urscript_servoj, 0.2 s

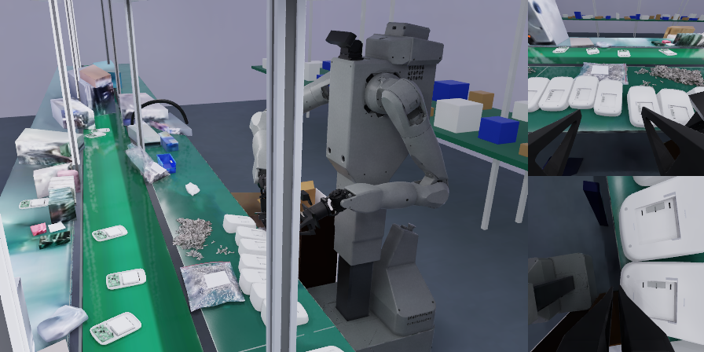R joints -57 -32 96 97 -45 -47 14, 456 69 23, 5 40 -91, 99 -16 -1, 8. L joints -30 3 4 -125 4 26 1, 451 256 139, 93 1 -36, 1 -100 -1, 89. Camera 1057 1634 883, -32 -88 -34, -94 34 0
servoj([-0.9909, -0.5600, 1.6729, 1.6912, -0.7824, -0.8203, 0.2414]) # right
rq_move(231) # right
servoj([-0.5313, 0.0507, 0.0678, -2.1846, 0.0671, 0.4573, 0.0118]) # left
rq_move(2) # left

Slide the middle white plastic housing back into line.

servoj([-1.0033, -0.5644, 1.6809, 1.6791, -0.7723, -0.8106, 0.2561]) # right
rq_move(230) # right
servoj([-0.5283, 0.0508, 0.0679, -2.1896, 0.0673, 0.4646, 0.0115]) # left
